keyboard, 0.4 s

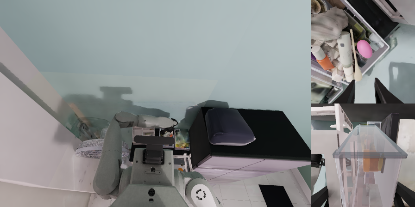R 238 1244 126, 26 -2 97, 5 100 1, 71. L 140 1154 582, -16 96 23, -65 -28 71, 25. Camera 1315, 2 78 62, 100 -2 0

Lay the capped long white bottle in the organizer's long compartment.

R> x41 L> d7 f17 s2 q1 j1
